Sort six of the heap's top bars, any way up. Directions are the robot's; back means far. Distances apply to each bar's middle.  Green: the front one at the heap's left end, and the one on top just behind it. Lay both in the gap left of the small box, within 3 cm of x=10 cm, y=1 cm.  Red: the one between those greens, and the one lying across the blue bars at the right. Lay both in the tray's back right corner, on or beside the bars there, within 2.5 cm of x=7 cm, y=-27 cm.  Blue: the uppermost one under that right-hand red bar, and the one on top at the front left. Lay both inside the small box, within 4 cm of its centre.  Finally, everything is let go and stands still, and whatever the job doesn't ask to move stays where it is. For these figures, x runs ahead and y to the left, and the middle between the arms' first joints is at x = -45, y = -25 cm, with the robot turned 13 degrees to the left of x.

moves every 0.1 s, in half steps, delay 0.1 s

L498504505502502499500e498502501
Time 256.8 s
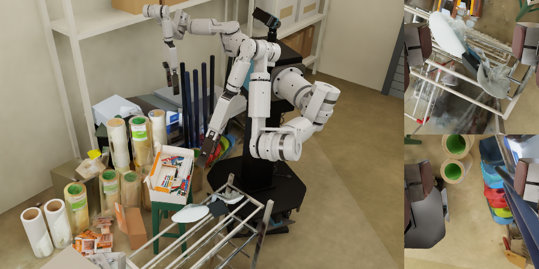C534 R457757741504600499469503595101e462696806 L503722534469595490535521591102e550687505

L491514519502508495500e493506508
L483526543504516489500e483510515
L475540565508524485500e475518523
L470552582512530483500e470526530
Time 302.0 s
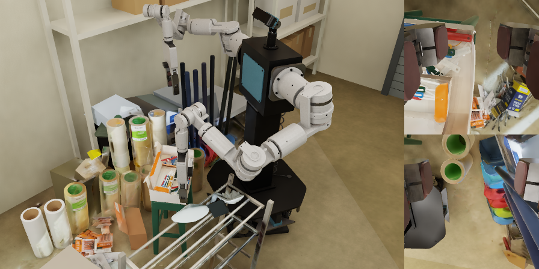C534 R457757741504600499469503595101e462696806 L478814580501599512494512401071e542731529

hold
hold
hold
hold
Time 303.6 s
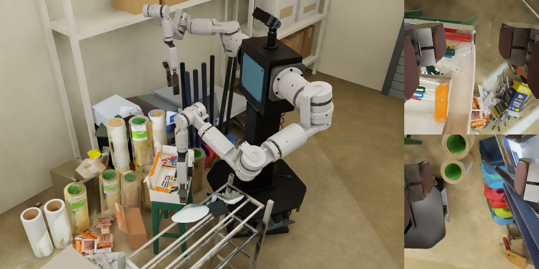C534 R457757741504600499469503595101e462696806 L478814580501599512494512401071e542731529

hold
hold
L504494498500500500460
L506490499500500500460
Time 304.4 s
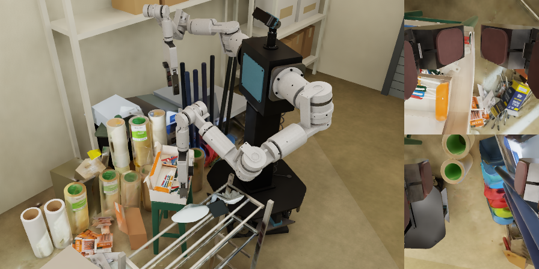C534 R457757741504600499469503595101e462696806 L478813580501599511494511401010e542732529

L500500500500500500505
hold
hold
hold
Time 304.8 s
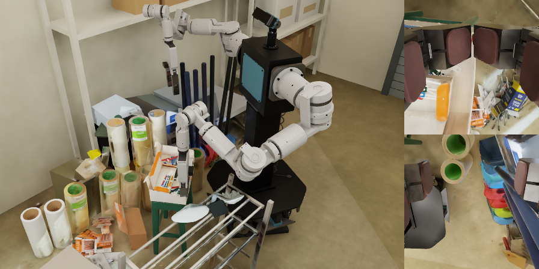C534 R457757741504600499469503595101e462696806 L478813580501599511494512401010e543732529

L500500500500500500507
hold
hold
hold
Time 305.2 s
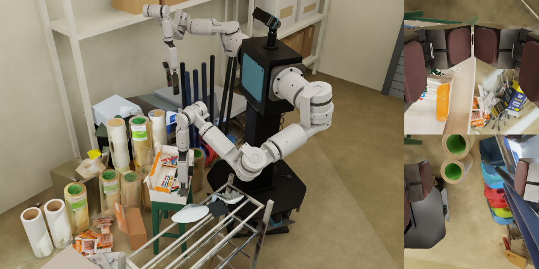C534 R457757741504600499469503595101e462696806 L478813580501599511494512401011e543732529

L501498502500500500506
L501498502
L499492503
L497486504e494506516
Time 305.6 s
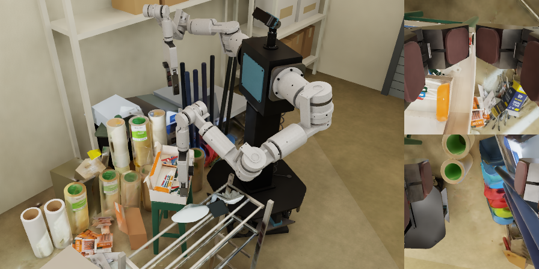C534 R457757741504600499469503595101e462696806 L479813581501599511494511401011e542732530

L495474504e491502519
L497466508502500499506
L498476505
L499492503
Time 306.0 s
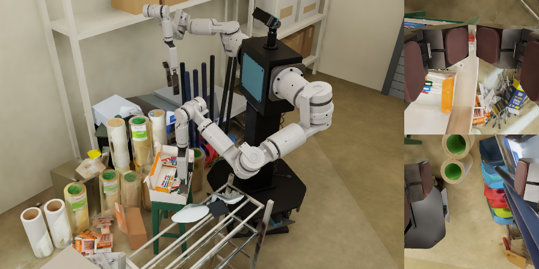C534 R457757741504600499469503595101e462696806 L478808581501599512494512401012e541732532

hold
L500500500500500500505
hold
hold
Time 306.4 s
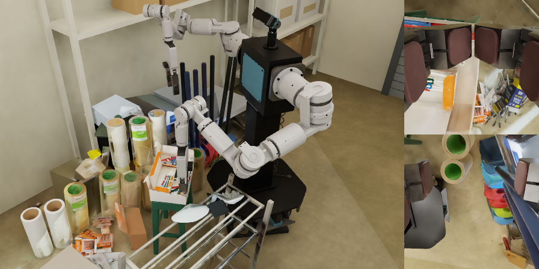C534 R457757741504600499469503595101e462696806 L478807581501599512494512401010e540731532

L500500500500500500506
hold
hold
hold
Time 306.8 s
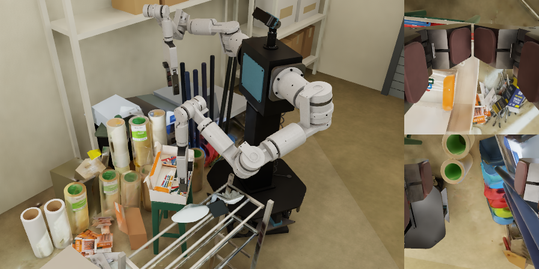C534 R457757741504600499469503595101e462696806 L478807581501599512494512401012e540731532

hold
hold
L502502499500500500540
L504502494500500500540
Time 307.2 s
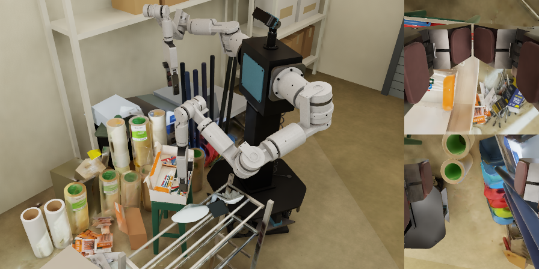C534 R457757741504600499469503595101e462696806 L478807581501599512494512401026e541732532

L504508494500500500513
L501512497
L502512499500500500506
L501510497
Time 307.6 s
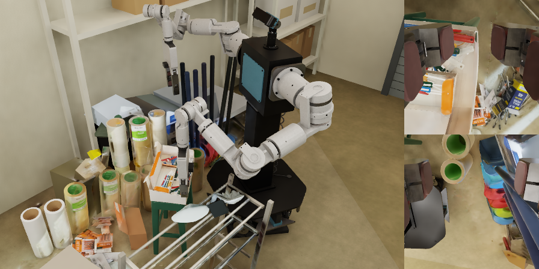C534 R457757741504600499469503595101e462696806 L479809581502599512494512401053e541732532

L499510498
L500508500e502512510
L502508499e503512512
L501506502
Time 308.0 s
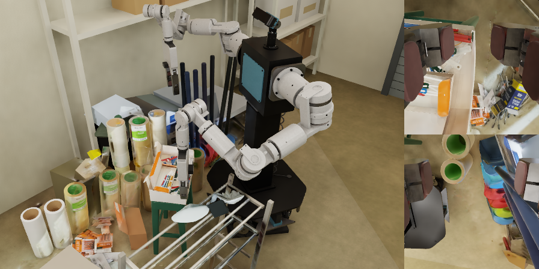C534 R457757741504600499469503595101e462696806 L478811580501599512494512401052e542734532

L500506500
L500506500500500500505
L500506500
L500504500
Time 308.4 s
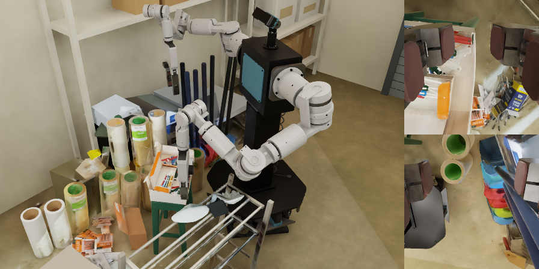C534 R457757741504600499469503595101e462696806 L479812580501599512494512401050e542735532

L500504500
L500506500500500500505
L502506499
L502506499
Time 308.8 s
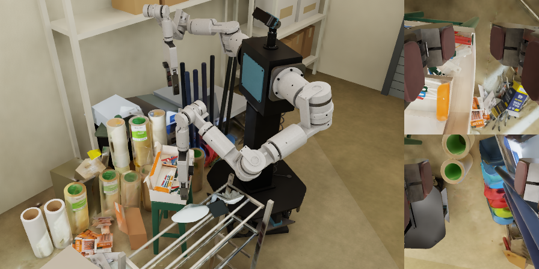C534 R457757741504600499469503595101e462696806 L479813580501599512494512401050e543736533

L500506500
L500504500e501508511
L500504500e501508511
L501504502
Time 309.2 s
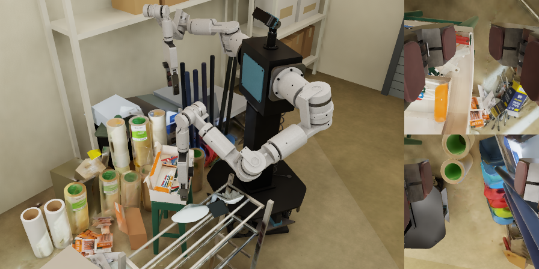C534 R457757741504600499469503595101e462696806 L478814580501599512494512401049e543737533

L500502500500502500505
hold
hold
hold
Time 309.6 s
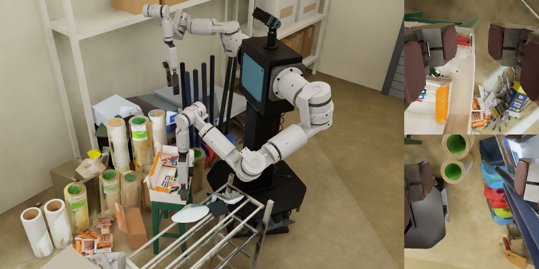C534 R457757741504600499469503595101e462696806 L479814580501599512493512401049e543737533

hold
hold
hold
L500500500500500500506
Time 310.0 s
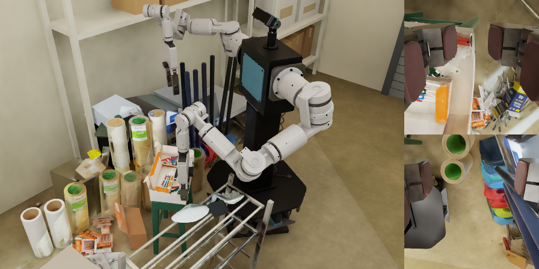C534 R457757741504600499469503595101e462696806 L479814580501599512493512401050e543737533

hold
hold
hold
hold
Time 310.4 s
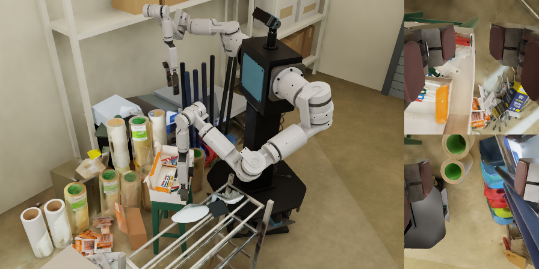C534 R457757741504600499469503595101e462696806 L479814580501599512493512401052e543737533

hold
hold
L500500500500500500505
hold
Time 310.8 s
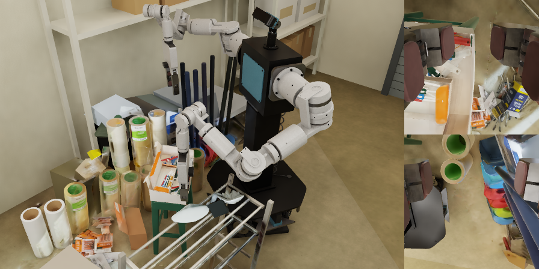C534 R457757741504600499469503595101e462696806 L479814580501599512493512401053e543737533

hold
hold
L500500500500500500505
hold
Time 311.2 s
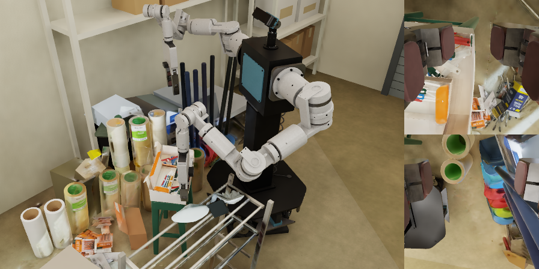C534 R457757741504600499469503595101e462696806 L479814580501599512493512401053e543737533

hold
hold
hold
hold
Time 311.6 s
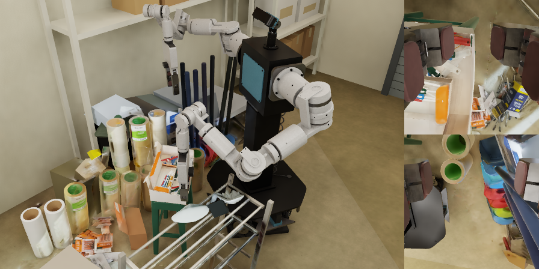C534 R457757741504600499469503595101e462696806 L479814580501599512493512401052e543737533

hold
L500500500500500500505
hold
hold
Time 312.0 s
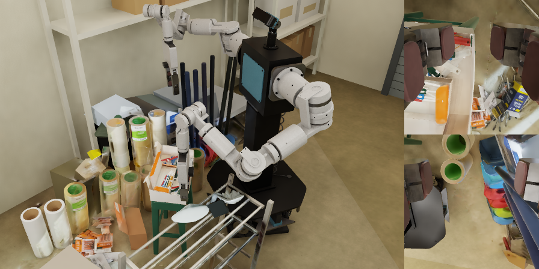C534 R457757741504600499469503595101e462696806 L479814580501599512493512401051e543737533

hold
L500500500500500500505
hold
hold
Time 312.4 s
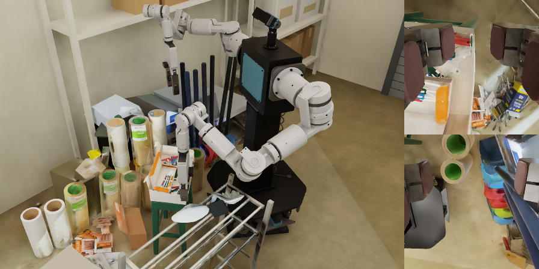C534 R457757741504600499469503595101e462696806 L479814580501599512493512401050e543737533

hold
hold
hold
hold
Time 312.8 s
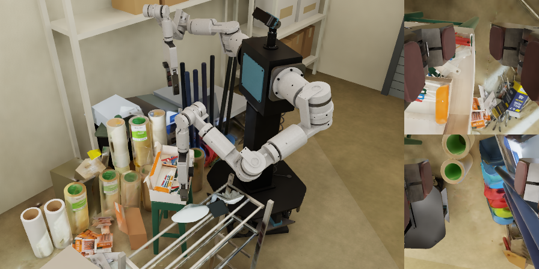C534 R457757741504600499469503595101e462696806 L479814580501599512493512401049e543737533

L500500500500500500505
hold
hold
hold
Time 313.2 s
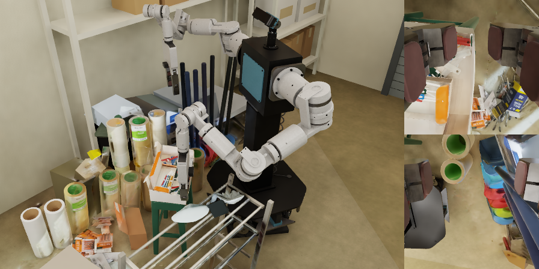C534 R457757741504600499469503595101e462696806 L479814580501599512493512401049e543737533

hold
L501502502500500500460
L499504503500500500462
L499504503
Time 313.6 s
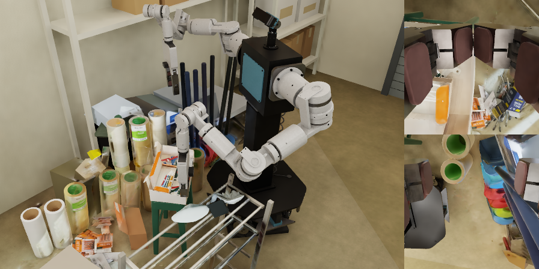C534 R457757741504600499469503595101e462696806 L479814580501599512493512401010e543737533

L501502502500500500505
hold
hold
L500500500500500500506
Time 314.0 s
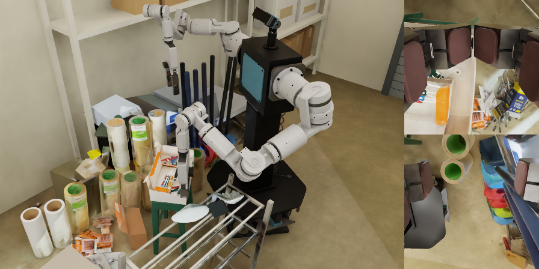C534 R457757741504600499469503595101e462696806 L479815581502599512493512401011e543737534

hold
hold
L500500500500500500505
hold
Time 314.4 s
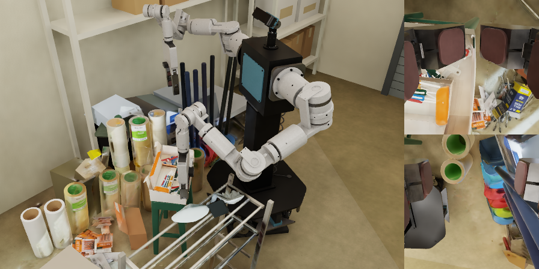C534 R457757741504600499469503595101e462696806 L479815581502599512493512401011e543737534

hold
L500500500500500500506
hold
hold
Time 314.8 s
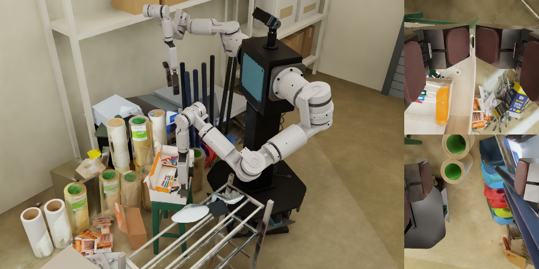C534 R457757741504600499469503595101e462696806 L479815581502599512493512401011e543737534

hold
L500500500500500500506
hold
hold
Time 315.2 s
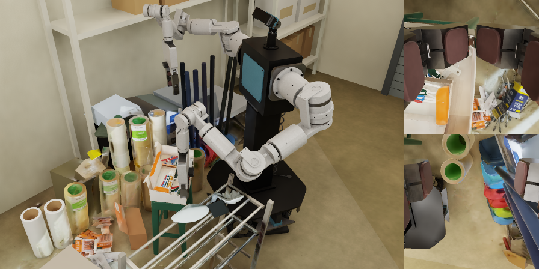C534 R457757741504600499469503595101e462696806 L479815581502599512493512401012e543737534

hold
hold
hold
L500500500500500500506
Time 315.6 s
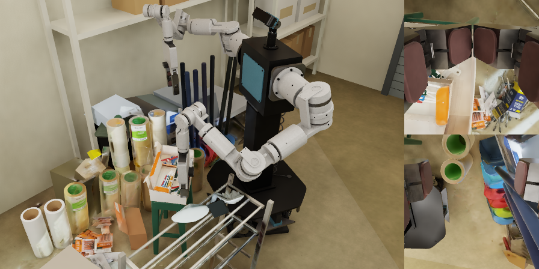C534 R457757741504600499469503595101e462696806 L479815581502599512493512401011e543737534

hold
hold
hold
hold
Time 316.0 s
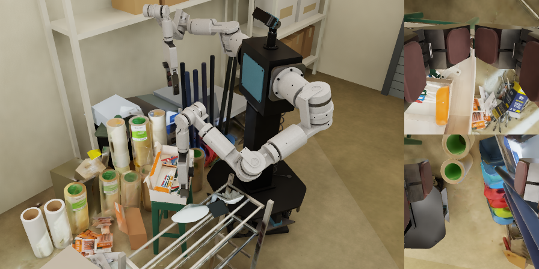C534 R457757741504600499469503595101e462696806 L479815581502599512493512401010e543737534

hold
L500502500500500500506
hold
hold
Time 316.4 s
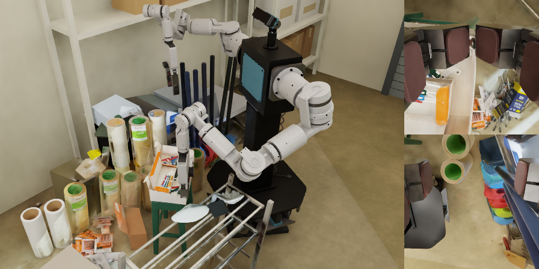C534 R457757741504600499469503595101e462696806 L479815581502599512493512401012e543737534

hold
hold
L500500500500500500506
hold
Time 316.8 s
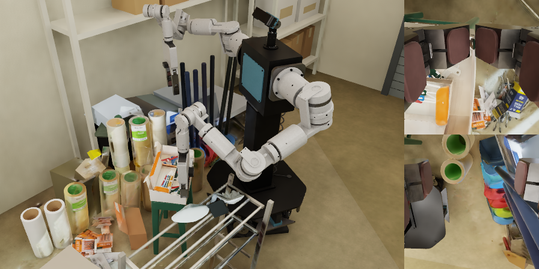C534 R457757741504600499469503595101e462696806 L479815581502599512493512401012e543737534

hold
hold
hold
hold
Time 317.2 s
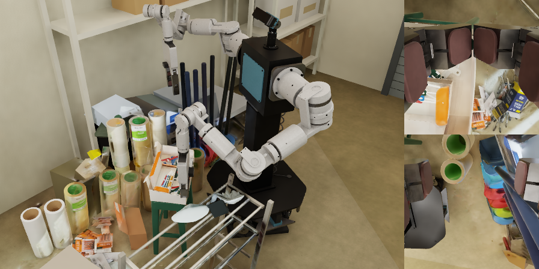C534 R457757741504600499469503595101e462696806 L479815581502599512493512401010e543737534

hold
hold
hold
hold
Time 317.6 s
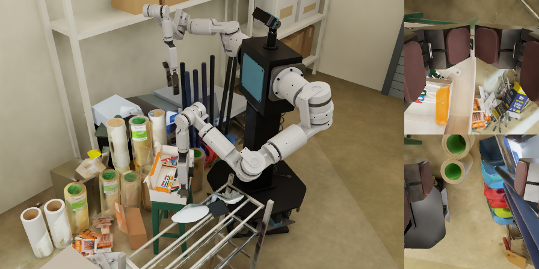C534 R457757741504600499469503595101e462696806 L479815581502599512493512401010e543737534

hold
L500500500500500500506
hold
hold
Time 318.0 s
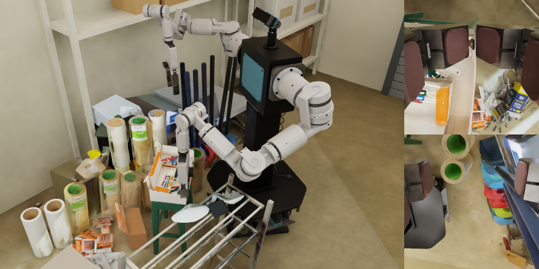C534 R457757741504600499469503595101e462696806 L479815581502599512493512401012e543737534

hold
hold
L500500500500500500506
hold
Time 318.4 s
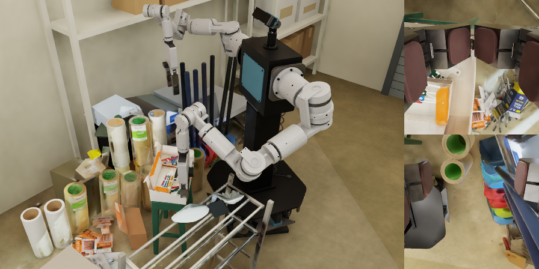C534 R457757741504600499469503595101e462696806 L479815581502599512493512401012e543737534

hold
hold
hold
hold
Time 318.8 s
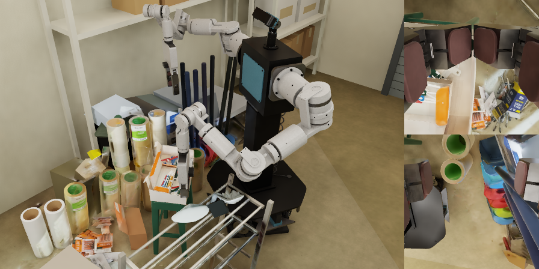C534 R457757741504600499469503595101e462696806 L479815581502599512493512401010e543737534

L500500500500500500506
hold
hold
hold
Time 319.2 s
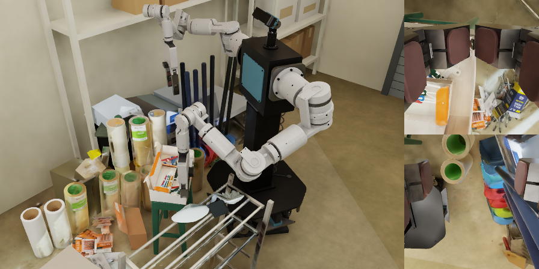C534 R457757741504600499469503595101e462696806 L479815581502599512493512401011e543737534

hold
hold
L500500500500500500506
hold
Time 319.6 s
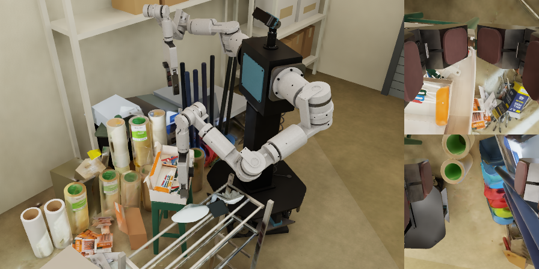C534 R457757741504600499469503595101e462696806 L479815581502599512493512401012e543737534

hold
hold
L500500500500500500505
hold
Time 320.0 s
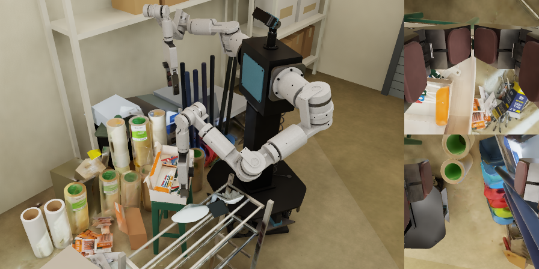C534 R457757741504600499469503595101e462696806 L479815581502599512493512401011e543737534

hold
hold
hold
hold
hold
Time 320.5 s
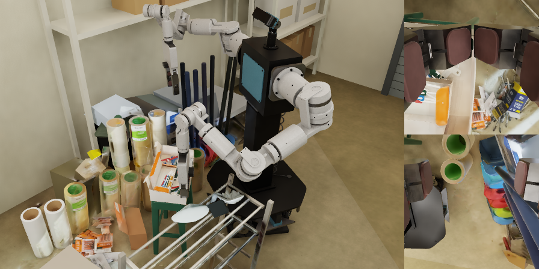C534 R457757741504600499469503595101e462696806 L479815581502599512493512401009e543737534

L500500500500500500506
L500500500500500500505
hold
hold
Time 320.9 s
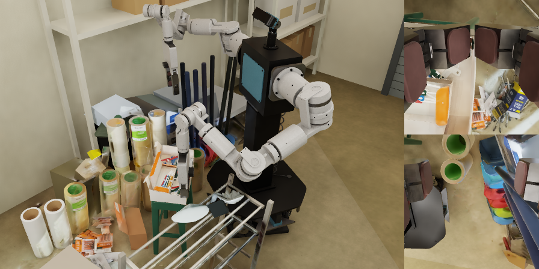C534 R457757741504600499469503595101e462696806 L479815581502599512493512401010e543737534

hold
L500500500500500500506
hold
hold
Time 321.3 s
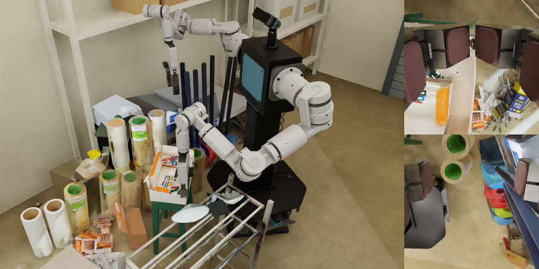C534 R457757741504600499469503595101e462696806 L479815581502599512493512401011e543737534

hold
hold
L498500501500500500505
hold
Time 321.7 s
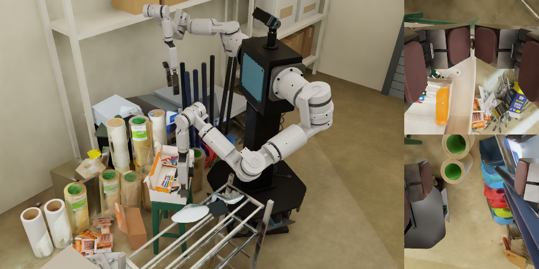C534 R457757741504600499469503595101e462696806 L479815581502599512493512401011e543737534

hold
hold
L500500500500500500506
hold
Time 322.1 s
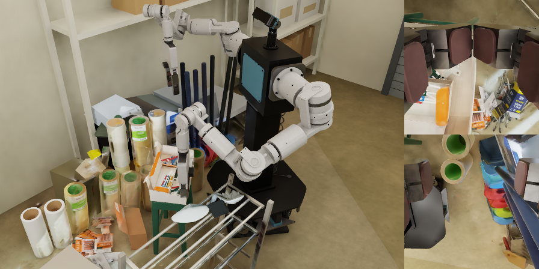C534 R457757741504600499469503595101e462696806 L479815581502599512493512401011e543737534

hold
hold
L500500500500500500506
hold
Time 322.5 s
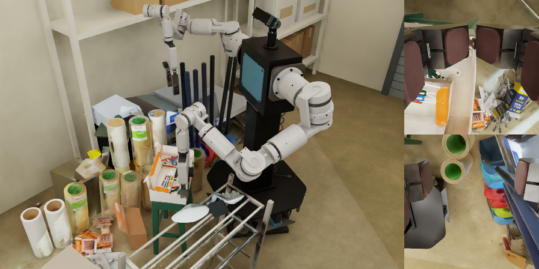C534 R457757741504600499469503595101e462696806 L479815581502599512493512401012e543737534

hold
hold
hold
hold
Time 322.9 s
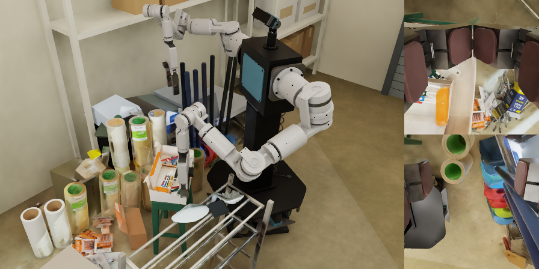C534 R457757741504600499469503595101e462696806 L479815581502599512493512401011e543737534

L500500500500500500505
hold
hold
hold
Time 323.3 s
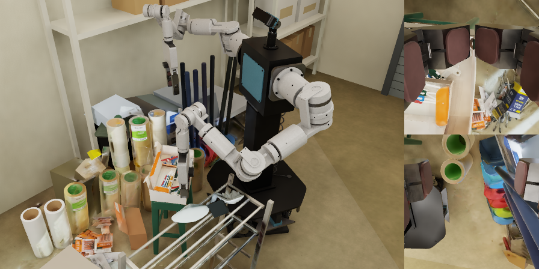C534 R457757741504600499469503595101e462696806 L479815581502599512493512401010e543737534

hold
hold
L500500500500500500506
hold
